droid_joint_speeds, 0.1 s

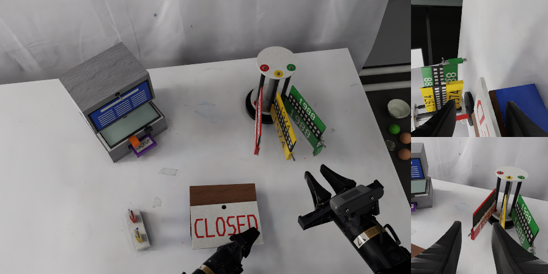R joints 18 35 -31 5 18 -5, 235 -220 309, 92 30 -25, 31 -95 0, 27. L joints -75 111 -33 -26 -55 96, 179 -99 84, 56 -76 -33, -19 27 -94, 46. Camera 3 7 944, 47 -3 -88, -11 -99 -2

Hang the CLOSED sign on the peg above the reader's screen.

[0.00, 0.00, 0.00, 0.00, 0.00, 0.00, 0.72, 0.01, 0.02, 0.01, 0.03, -0.04, -0.05, 0.99]
